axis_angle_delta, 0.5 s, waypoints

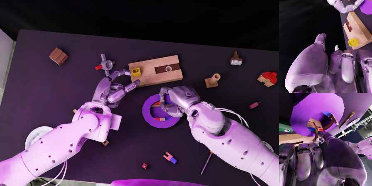R 448 -8 69, 0 51 -86, -100 -7 -4, 3, tips -39 -89 193, -39 -99 193, -24 -78 97, -4 -79 90, 16 -86 80. L 489 101 166, 48 -85 -23, 58 50 -64, 59, tips -51 67 197, -50 137 198, -24 82 99, -5 83 92, 16 87 82. Camera 238 50 953, 26 3 -97, 11 -99 0

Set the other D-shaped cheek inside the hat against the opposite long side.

right position: 0.5 0.1 0.0; rotation: 0.70 -0.48 0.53 0.1; gripper: 0.0; thumb: 0.0 0.0 0.0
left position: 0.0 0.0 0.0; rotation: 0.90 0.42 -0.09 0.1; gripper: 6.1; thumb: 0.0 0.0 0.0; index: 0.0 0.0 0.0
